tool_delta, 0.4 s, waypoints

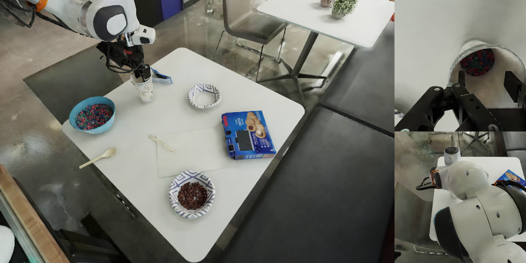R -238 539 643, -1 100 0, -71 0 71, 54. Camera 650, -1 82 57, 100 1 0

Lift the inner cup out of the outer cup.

R501500460500500500501
